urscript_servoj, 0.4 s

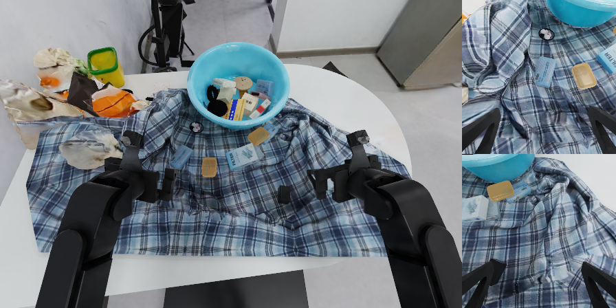R joints 16 15 -1 -123 -17 8 62, 433 -214 125, 68 19 -71, 27 -96 0, 99. L joints -16 -11 0 124 13 -5 -63, 431 205 126, 69 -15 -71, -21 -98 0, 100. Torso joints 57. Base. Camera 219 24 568, 50 0 -87, 0 -100 0
servoj([0.2743, 0.2531, -0.0258, -2.1498, -0.3039, 0.1406, 1.0840]) # right
rq_move(2) # right
servoj([-0.2804, -0.1968, -0.0013, 2.1685, 0.2267, -0.0919, -1.0926]) # left
rq_move(1) # left
set_torso([0.057])
set_base([0.000, 0.000, 0.0000])

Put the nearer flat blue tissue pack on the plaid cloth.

rq_move(2) # left
set_base([0.010, 0.000, 0.0001])
